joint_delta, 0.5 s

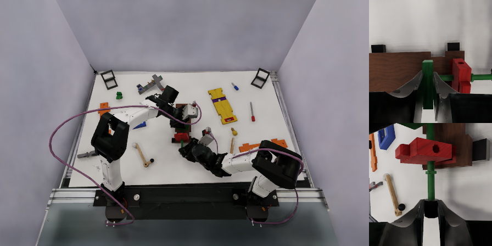R joints 62 89 26 30 23 68, 210 11 46, 71 50 -49, 1 -71 -71, 19. L joints -33 110 81 -33 36 50, 328 4 82, 0 -70 -72, -100 2 -2, 14. Camera -184 -1 961, 51 1 -86, 0 -100 -1

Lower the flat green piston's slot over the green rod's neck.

R500502500487502507481 L499502498506503500486
